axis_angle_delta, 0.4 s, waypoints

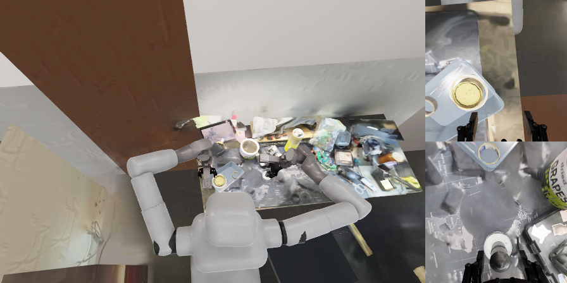R 373 -294 88, 7 33 -94, 98 -20 0, 51. L 362 67 121, -14 1 -99, 3 100 1, 68. Camera -94 43 1344, 49 -1 -87, -7 -100 -2

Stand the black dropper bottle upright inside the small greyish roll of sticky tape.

right position: -0.2 0.1 -0.4; rotation: 0.49 0.82 0.30 0.3; gripper: 5.0
left position: -0.2 11.2 0.5; rotation: -0.94 0.17 -0.30 0.2; gripper: 6.8
